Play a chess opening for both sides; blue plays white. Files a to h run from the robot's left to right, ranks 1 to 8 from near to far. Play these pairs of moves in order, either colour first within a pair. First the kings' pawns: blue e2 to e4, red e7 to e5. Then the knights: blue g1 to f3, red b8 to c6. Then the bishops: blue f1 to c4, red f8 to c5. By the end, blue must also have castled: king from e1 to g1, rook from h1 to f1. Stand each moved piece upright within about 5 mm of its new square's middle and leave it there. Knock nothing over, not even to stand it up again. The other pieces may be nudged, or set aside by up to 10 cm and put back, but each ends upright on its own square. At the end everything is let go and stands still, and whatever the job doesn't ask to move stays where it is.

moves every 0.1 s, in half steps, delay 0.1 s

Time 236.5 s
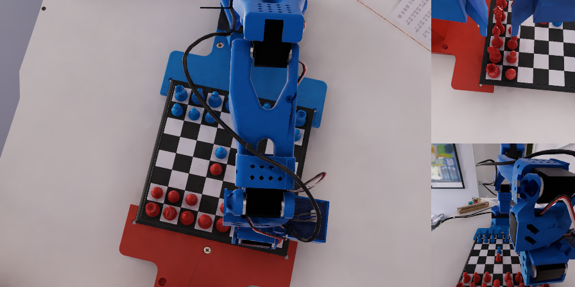C577 R516668259501600500483500402017

R510502492502506500500
R508506498
R506512501
R504512501
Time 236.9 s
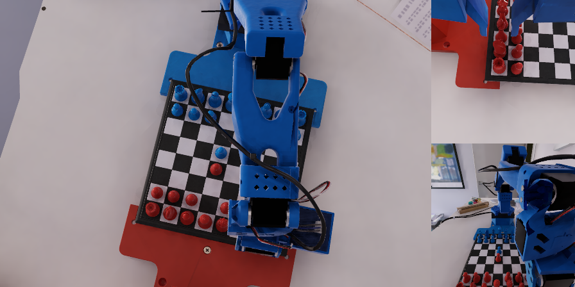C577 R517669258501600501480501402017

R504506499
R506500499
R504498499
R504498499
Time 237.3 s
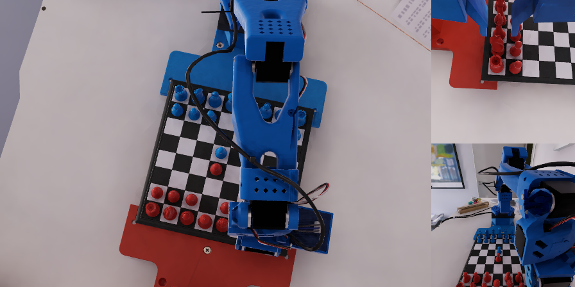C577 R517671258501600502480502402017

R504498499
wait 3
R502508500
R502512498
R499518496496500501500
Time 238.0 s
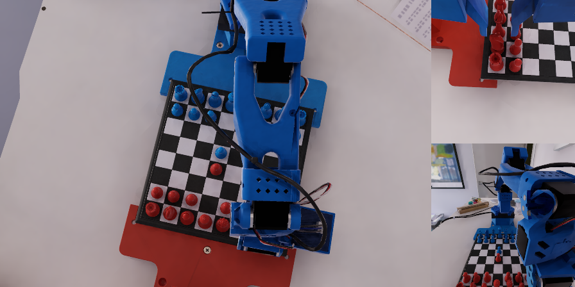C577 R517671258501600502480502402017

R498522492494500499500
R495518497500502500500
R490510500504504499500
R491502498502504500495
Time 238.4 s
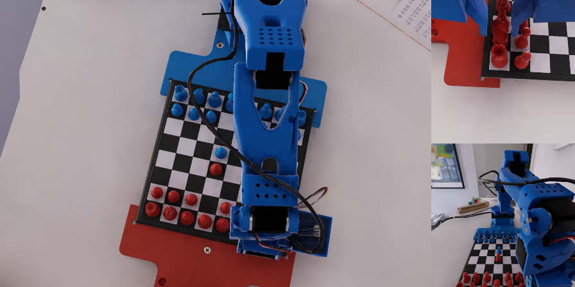C577 R517675257501600499480499402017

R496502501502502500495
R497502503502502500495
R497502503502500500495
R497502503502500500495
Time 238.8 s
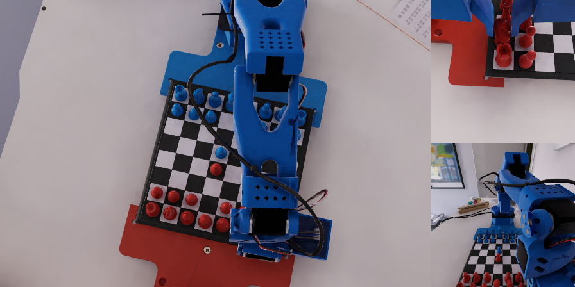C577 R517675256501600499480499402012

R496500501502502500495
R497500503502500500495
R497500503502500500507
R498484498498500500500
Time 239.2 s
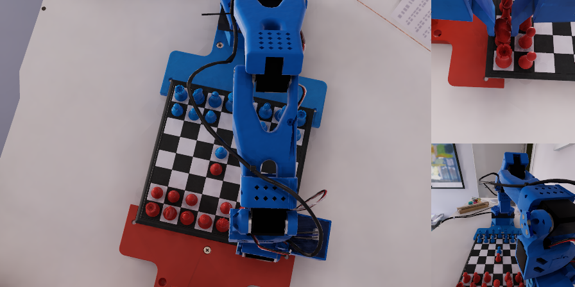C577 R517675256501600500479500402011

R499468496
R500478498
R499492496
hold
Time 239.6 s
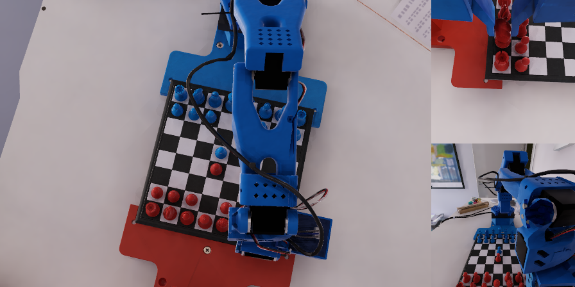C577 R517672257501600501479501402011

hold
R499488504498512500500
R495480507496526501500
R493482516498532500500
R494482518498530500500
